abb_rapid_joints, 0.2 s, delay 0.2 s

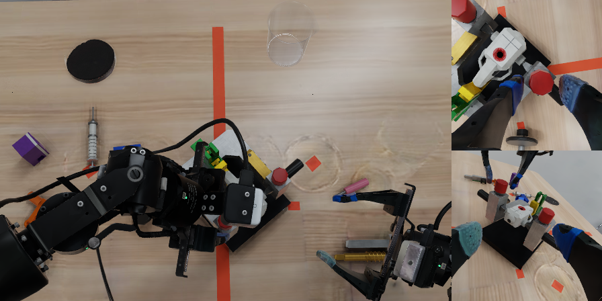R joints 19 48 -65 46 1 15 81, 236 -145 134, 35 94 -2, 89 -33 32, 69. L joints -48 -29 73 86 -45 -44 47, 250 -8 121, -8 -49 -87, -99 17 0, 33. Camera 129 -4 816, 30 -1 -95, -4 -100 0
T_ROB_R: MoveAbsJ [19.0,47.9,-65.4,45.8,1.5,14.8,80.9], vmax, fine, tool0;
T_ROB_R: g_MoveTo 69.1;
T_ROB_L: MoveAbsJ [-48.0,-29.2,73.3,85.8,-44.6,-44.1,47.5], vmax, fine, tool0;
T_ROB_L: g_MoveTo 32.9;

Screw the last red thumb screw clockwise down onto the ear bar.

T_ROB_R: g_MoveTo 69.7;
T_ROB_L: MoveAbsJ [-46.4,-30.8,73.3,89.6,-46.1,-35.7,49.4], vmax, fine, tool0;
T_ROB_L: g_MoveTo 35.7;
